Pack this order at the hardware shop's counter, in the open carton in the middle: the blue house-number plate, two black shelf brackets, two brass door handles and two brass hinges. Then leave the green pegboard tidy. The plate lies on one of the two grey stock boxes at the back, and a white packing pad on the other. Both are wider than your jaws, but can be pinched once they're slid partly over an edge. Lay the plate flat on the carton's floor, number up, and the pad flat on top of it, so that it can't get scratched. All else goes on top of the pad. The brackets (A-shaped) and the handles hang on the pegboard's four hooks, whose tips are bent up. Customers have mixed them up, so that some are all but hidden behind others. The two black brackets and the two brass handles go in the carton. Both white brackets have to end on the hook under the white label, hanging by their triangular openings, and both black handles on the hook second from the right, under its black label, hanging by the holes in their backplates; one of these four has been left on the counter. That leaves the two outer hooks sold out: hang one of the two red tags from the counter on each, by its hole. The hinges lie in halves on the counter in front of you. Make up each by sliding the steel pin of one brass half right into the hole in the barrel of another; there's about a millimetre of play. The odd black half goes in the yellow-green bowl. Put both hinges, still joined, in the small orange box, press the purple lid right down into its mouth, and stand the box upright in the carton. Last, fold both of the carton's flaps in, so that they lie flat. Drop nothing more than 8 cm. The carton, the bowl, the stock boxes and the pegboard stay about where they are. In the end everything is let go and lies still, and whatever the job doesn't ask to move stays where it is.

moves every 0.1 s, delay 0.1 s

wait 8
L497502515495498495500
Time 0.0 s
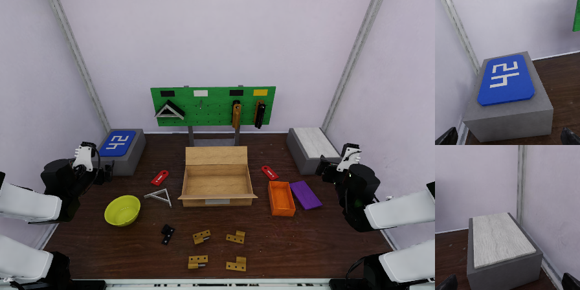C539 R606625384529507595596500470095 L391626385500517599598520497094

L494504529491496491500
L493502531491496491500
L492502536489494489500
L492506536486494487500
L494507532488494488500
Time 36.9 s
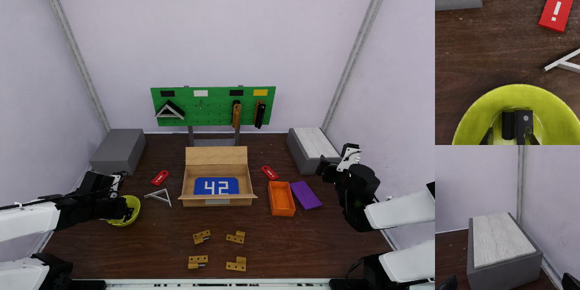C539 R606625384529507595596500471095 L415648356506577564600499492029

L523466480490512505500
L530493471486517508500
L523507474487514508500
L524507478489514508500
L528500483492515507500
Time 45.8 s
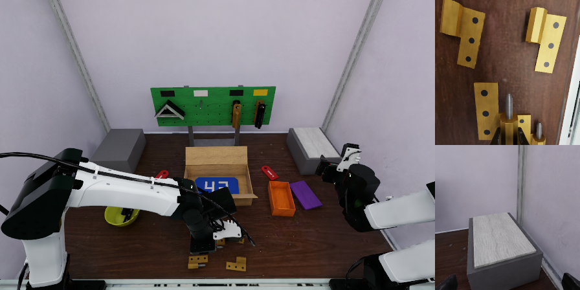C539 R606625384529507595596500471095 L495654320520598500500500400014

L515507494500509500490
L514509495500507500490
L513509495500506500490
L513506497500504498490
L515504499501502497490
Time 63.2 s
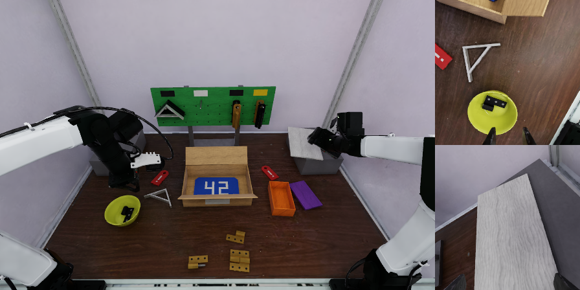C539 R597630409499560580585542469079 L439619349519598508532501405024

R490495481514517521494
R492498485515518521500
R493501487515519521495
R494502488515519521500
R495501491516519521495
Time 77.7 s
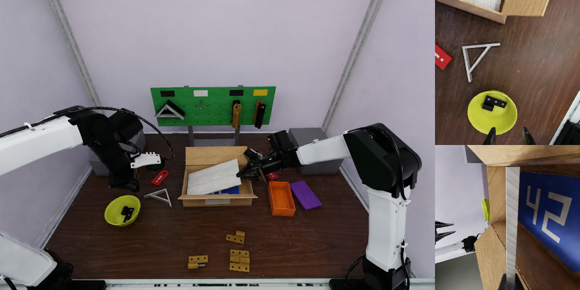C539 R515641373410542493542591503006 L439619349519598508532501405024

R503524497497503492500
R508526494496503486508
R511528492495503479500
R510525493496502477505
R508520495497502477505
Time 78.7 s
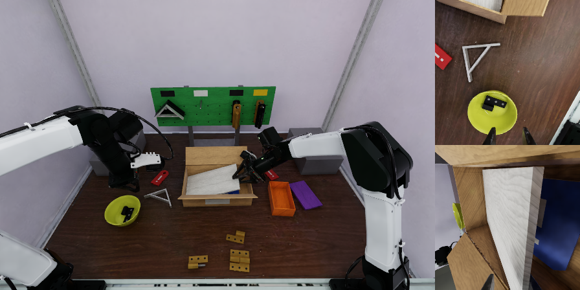C539 R514647373424564494564577503031 L439619349519598508532501405024

R510521494497502476507
R510522494498502476511
R511521494498502476507
R511522493498502477512
R511522494498502477508
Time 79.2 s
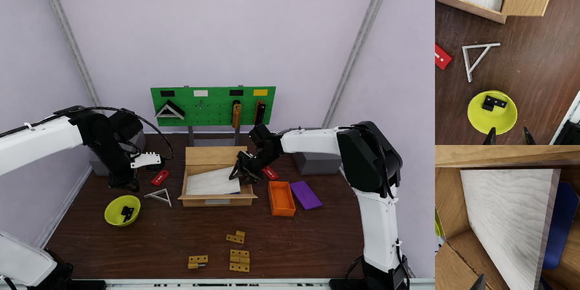C539 R513649374436577495577564503045 L439619349519598508532501405024

R511522494498502477513
R512521494498502476509
R512520493498502476514
R512519493498502476509
R513518493498502476513
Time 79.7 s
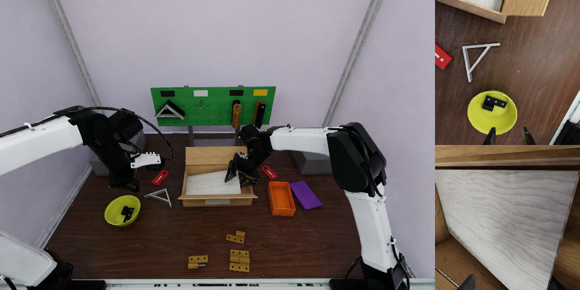C539 R512653374453588495588547505066 L439619349519598508532501405024

R514518492498503476508
R515518492498503476511
R517518491498503475507
R518516491497503474509
R520514491497503474506
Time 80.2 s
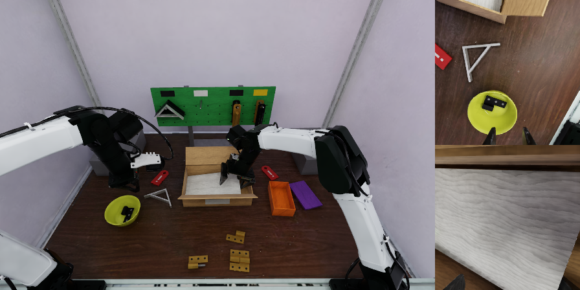C539 R511656374470595496595531506082 L439619349519598508532501405024

R517511492498503478507
R515509493499502483500
R512508494499502487500
R510507496499502489500
R508507497500502490500
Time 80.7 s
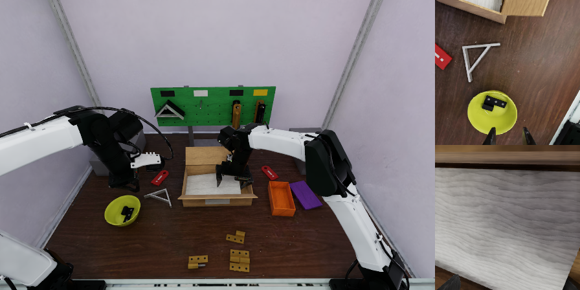C539 R510657373481598496598519506090 L439619349519598508532501405024

R505507498500501491500
R505507497500501492500
R506506497500501493500
R506506497501502494500
R507505497501502494500
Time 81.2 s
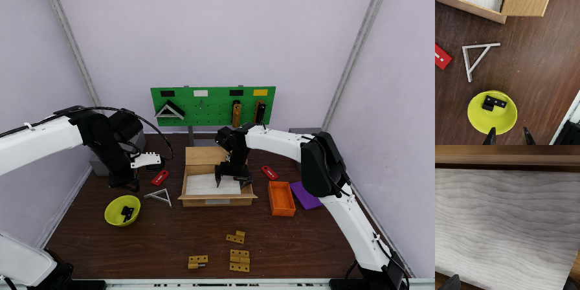C539 R510658374485599495599515506090 L439619349519598508532501405024

R507505497501502494500
R506505497501501494500
R506505497500501495500
R506504497500501496500
R506504498499501497500
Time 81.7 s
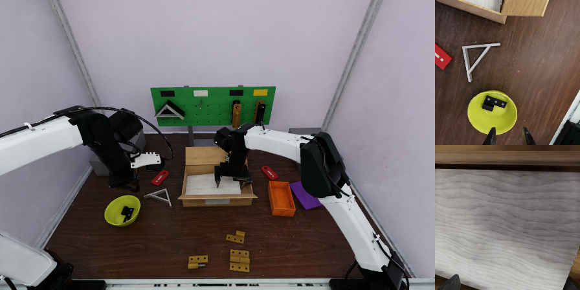C539 R510658374487599497599513506090 L439619349519598508532501405024

R505504498
R505503498
R504503498
R504503498
R504503498
R504503498
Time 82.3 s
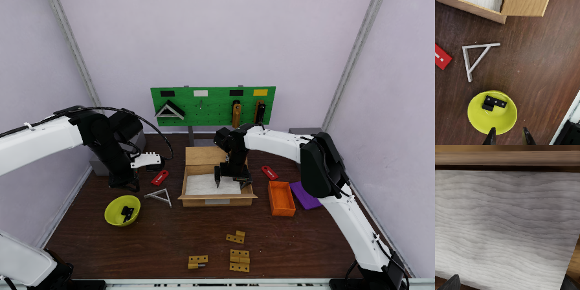C539 R511658374488599497599512505090 L439619349519598508532501405024

R503503498
R503503498
R503503499
R502502499
hold
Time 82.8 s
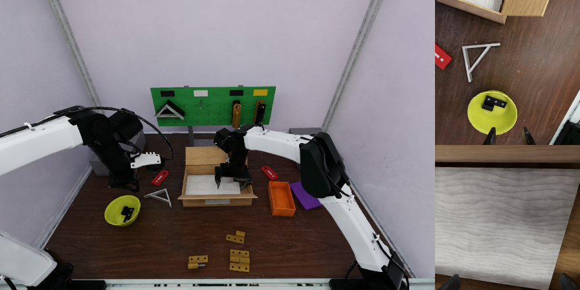C539 R511659373489599497599511505090 L439619349519598508532501405024

hold
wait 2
R503475501502500502500
R507451502504500504500
R508437507511500506483
R506422514520500510483
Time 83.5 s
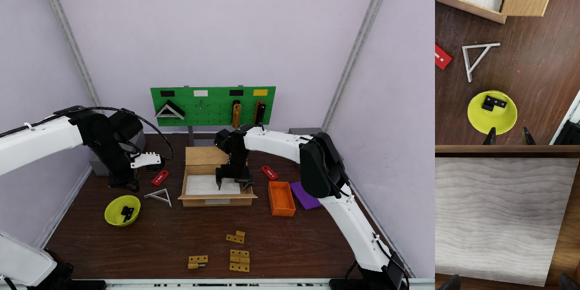C539 R513658371491599494599509505087 L439619349519598508532501405024

R503429517520500511481
R502443522525501508492
R500461527528502505495
R501475530531503502495
R499471533534503503495
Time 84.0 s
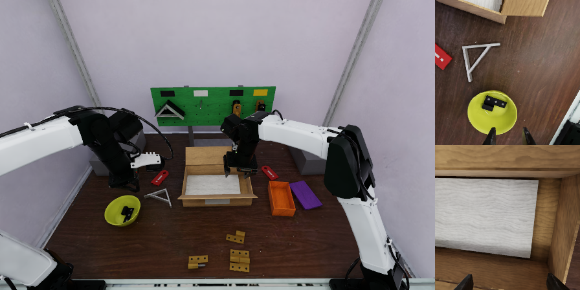C539 R517644374488598512599512506066 L439619349519598508532501405024

R493460536538503505493
R491452538540503506495
R491450540541503506494
R492451540541503506500
R494452539541503506495
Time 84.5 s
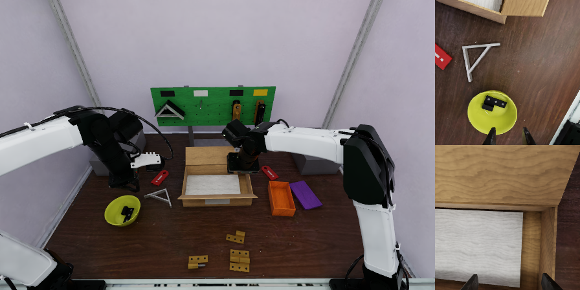C539 R519642382491590543600506508057 L439619349519598508532501405024

R494450539542503506500
R493446538542503506495
R492442539543504507500
R493440537543504507495
R495439536543504507500
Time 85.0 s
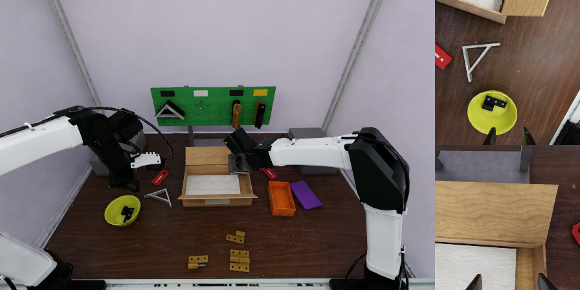C539 R520641391494570571600500509050 L439619349519598508532501405024

R496437534543504507500
R496433533543505508500
R496432531543505508495
R497435530543505508495
R498443527541505507494
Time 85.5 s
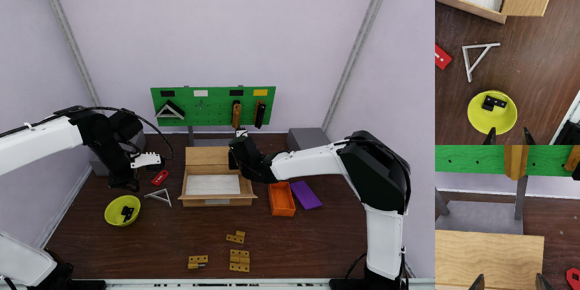C539 R520632401495538592600497507045 L439619349519598508532501405024

R501452525540505505500
R503453523539505505495
R506449522539505506500
R509449522534505507500
R510450521528505508500
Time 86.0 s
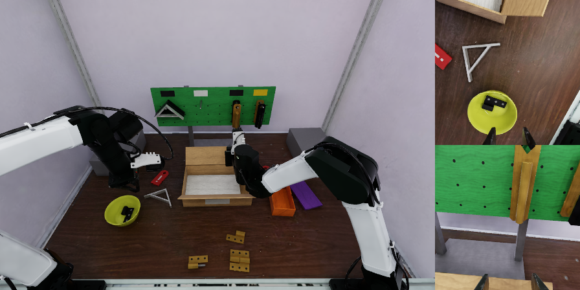C539 R518628410495504600600492505039 L439619349519598508532501405024

R507449519523503509500
R503449517520502510500
R502455514517501509500
R501463512514500507500
R501469512513500506500
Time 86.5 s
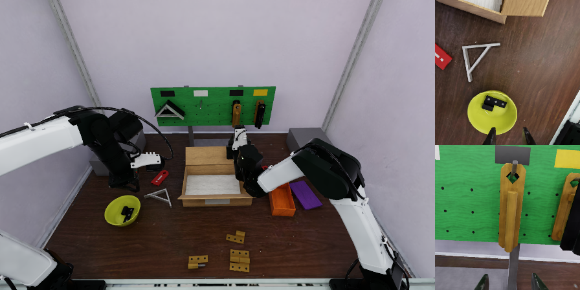C539 R520622417500487599600493499039 L439619349519598508532501405024

R501470512512499506500
R500471511512499506500
R501474507510499505500
R500472504509499506500
R500469503509499506500
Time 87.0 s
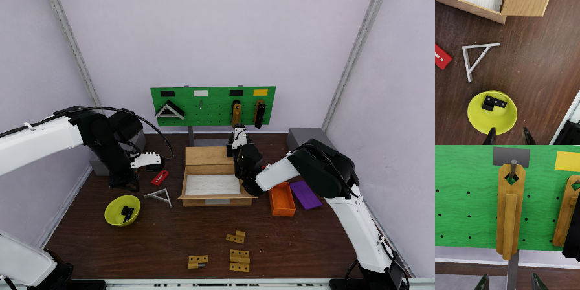C539 R520622420501484599600493498039 L439619349519598508532501405024

R500469502509499506500
R500469503509499506500
R500473502508499506500
R502480501506499504500
R502489500503500502500
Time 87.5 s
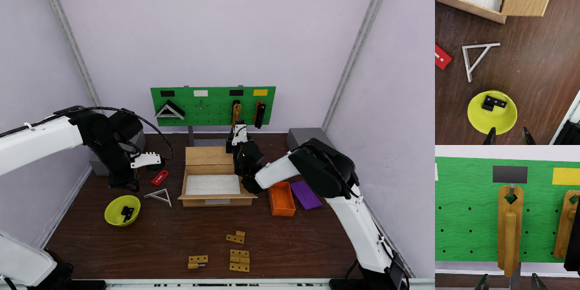C539 R519616421501478598600497499039 L439619348519598508532501405024

R501495499
R500497499
R500498499
R500498499
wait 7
R499492507501499502500
R498485514502499503500
R498484519502499503493
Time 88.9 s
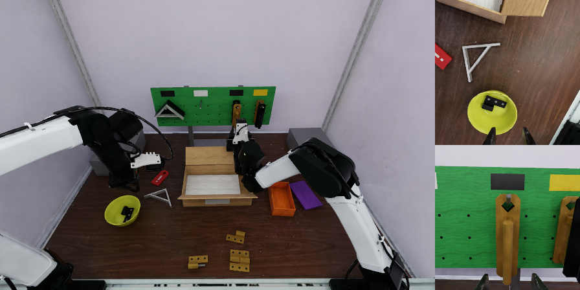C539 R520615421501476597600498499039 L439619348519598507532501405024

R499487521501499502493
R500499518499498501495
R498508514498498499500
R497510512498498499495
R496511512498498499495
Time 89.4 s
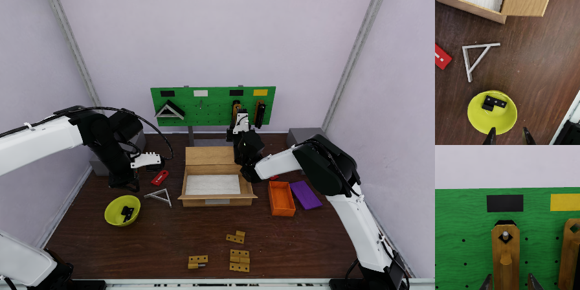C539 R520606426502473596600501498031 L439619348519598507532501405024

R497512514
R498514515497499499500
R498518514497499499500
R497521512496499499500
R496525509496498498500
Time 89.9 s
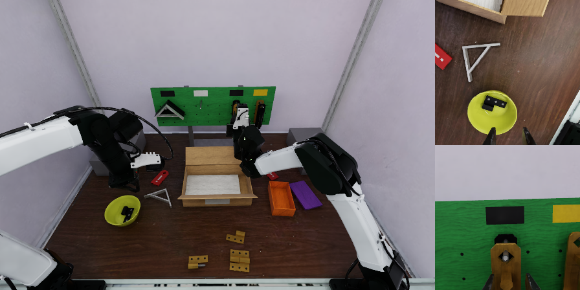C539 R520602429502471596600502499028 L439619348519598507532501405024

R496527508496498498500
R496526508496498498500
R497526508496499498500
R498524507496499498500
R499515504
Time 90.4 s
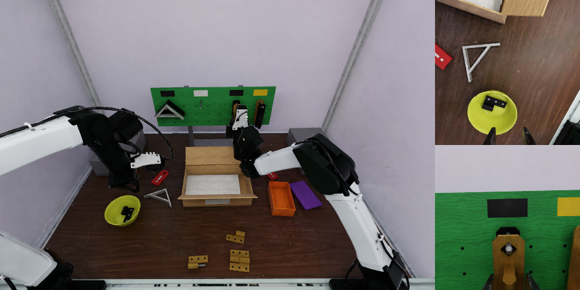C539 R519605430501473596600502500028 L439619348519598507532501405024

R500503501
R500495499
R500494499
R500495499
R500495499
R500495499
R500495499
R500495499
R501496499
R501496499
R501496499501500501473
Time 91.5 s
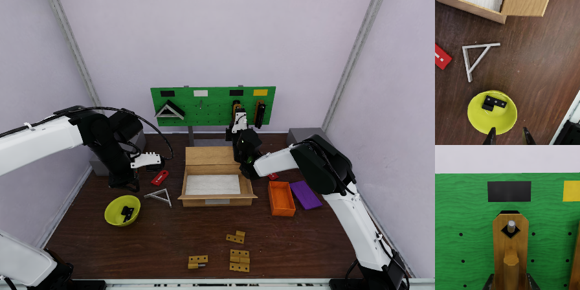C539 R519610431500476597600500500028 L439619348519598507532501405024

R501496499501500501473
R500497499501500501486
R500497499501500501491
R500497499501500501490
R500497499501500501490
R501497499
R500497499
R500497499
R500497499
R500497499
R500497499
R501497499
R501497499
R500497499
R500497499
R501498499
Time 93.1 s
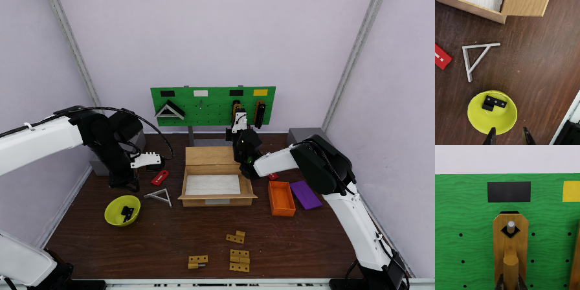C539 R519610431500475597600500500011 L439619348519598507532501405024

R500498500
hold
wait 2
R500490497499501500490
R500482495498501500490
R501479486
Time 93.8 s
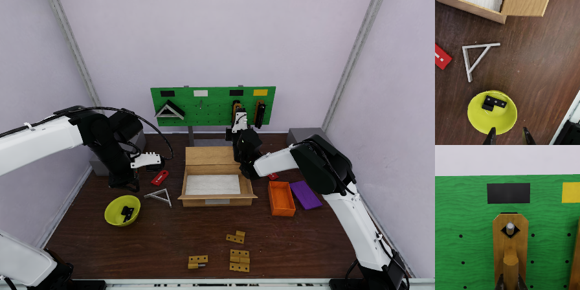C539 R519609431500475597600501500011 L439619348519598507532501405024

R502477479
R501479465498500500490
R502480457497500501490
R502479462
R497486468492499503490
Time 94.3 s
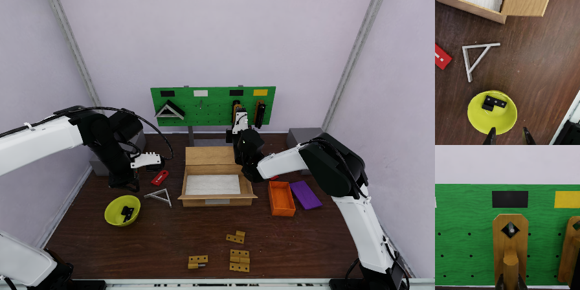C539 R519606422499479598600499501011 L439619348519598507532501405024

R493500475484498502490
R490519478475497500490
R487530478470496498490
R486536478468496498490
R486540478466496497490
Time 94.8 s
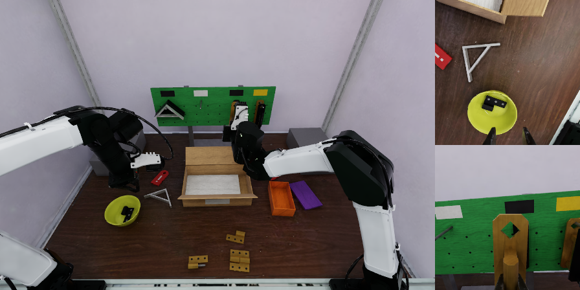C539 R514601412495494600600507505011 L439619348519598507532501405024

R487537479466496498490
R487530478467496499490
R488525476468495500490
R488524473468495500490
R489525471468495499490
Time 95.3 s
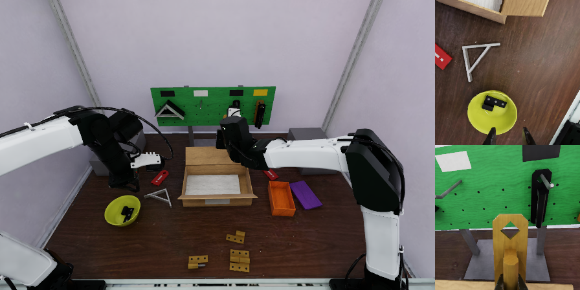C539 R507611405489529595599511508011 L439619348519598507532501405024

R489526470467495499490
R489530469467495498490
R489536469466495497490
R489547469465494495490
R489555467463494493490
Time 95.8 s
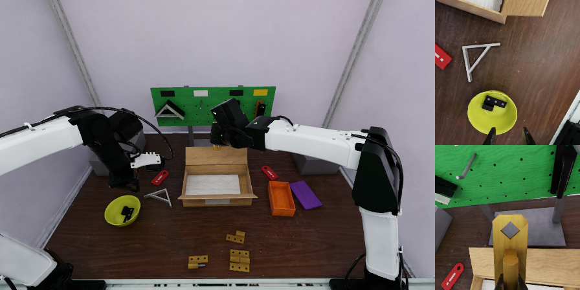C539 R500609396478554581597523511011 L439619348519598507532501405024

R490557466463494492490
R491553465464494493490
R493555465465494493490
R495557466465494492490
R500550472472496492490
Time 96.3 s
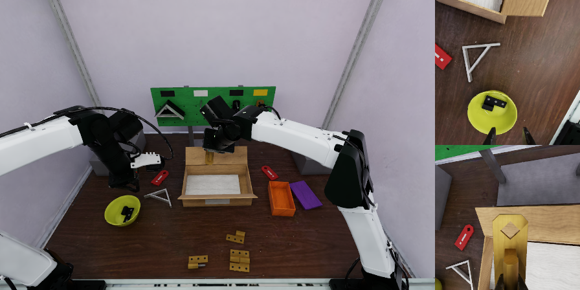C539 R492620387471578555595528510011 L439619348519598507532501405024

R505550477478497491490
R511548482484499490490
R511543487488500490490
R511545491490500490490
R512548491490500489490
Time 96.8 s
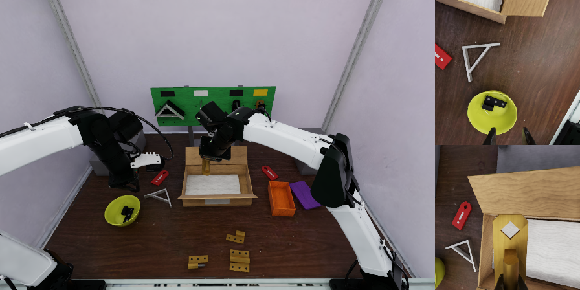C539 R489627382470586541595529509011 L439619348519598507532501405024

R512547491490500489490
R511543493491500490490
R511540494492500490490
R511539493492500491490
R511539493492500491490
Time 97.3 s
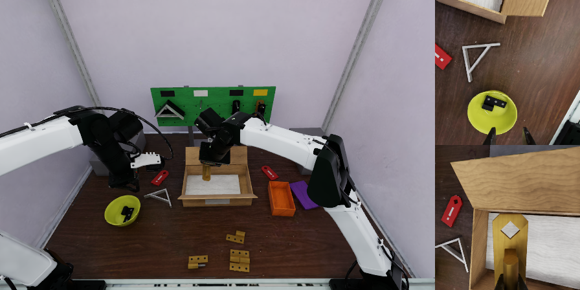C539 R490633381472589537596526509011 L439619348519598507532501405024

R511536494493500491490
R511533495493501491490
R511531495494501492490
R511529495494501492490
R511526495494500493490
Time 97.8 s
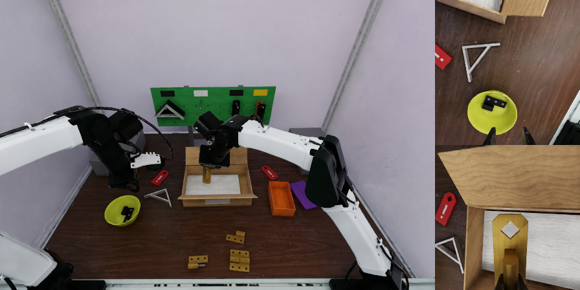C539 R490636380474590536597525508011 L439619348519598507532501405024

R511526495494500493490
R511524495495500493490
R510520495495500493490
R509513496497500495490
R506504499498500497490
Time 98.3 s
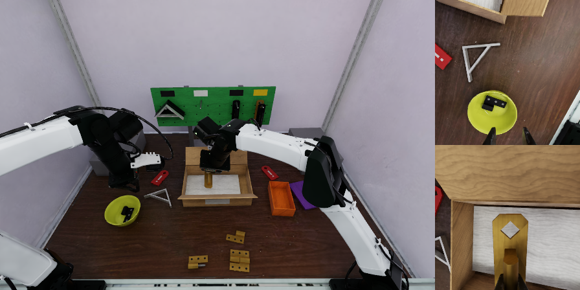C539 R491642379478592532598520507011 L439619348519598507532501405024

R503497500
R501494501
R499493501
R497493501
R497493501
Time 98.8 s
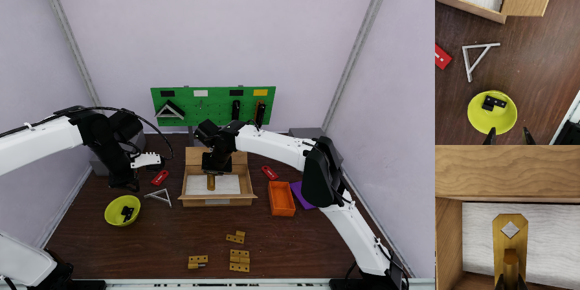C539 R494644378481594530598518506011 L439619348519598507532501405024

R497493502
R497494502
R497494501
R498496500
R499498500
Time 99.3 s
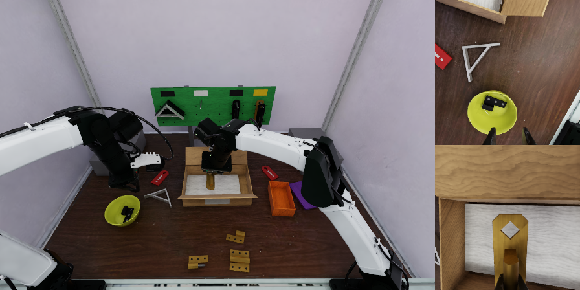C539 R493643379481593530598518506011 L439619348519598507532501405024

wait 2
R499510500
R499520500501499501490
R499521500
R500524499
R497515501
R495513502502499503490
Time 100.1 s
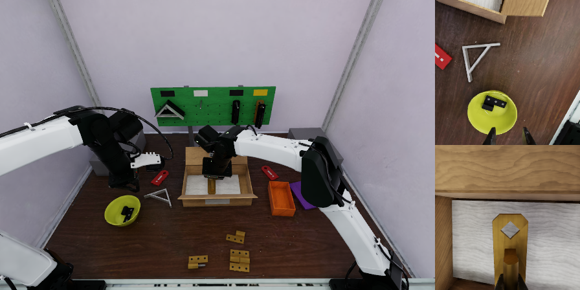C539 R494650378482594529598517507011 L439619348519598507532501405024

R497510501
R498509500
R499510499
R500513498
R500512498
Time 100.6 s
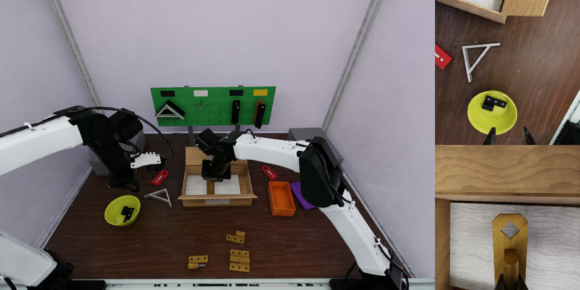C539 R493654379480593531598518508011 L439619348519598507532501405024

R500511499
R500512499
R500512498
R501509498
R500507498
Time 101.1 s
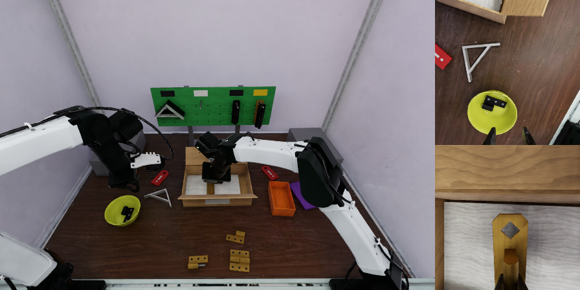C539 R493656379480593531598519508011 L439619348519598507532501405024

R501507498
R502507497
R502507497
R502506497
hold
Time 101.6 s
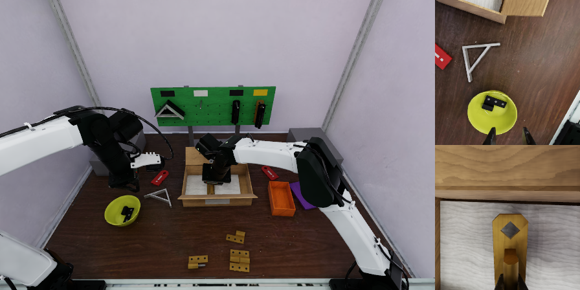C539 R493658379480593531598518508011 L439619348519598507532501405024

R498498500
R498497501
R499497501
R500497500
R500498499
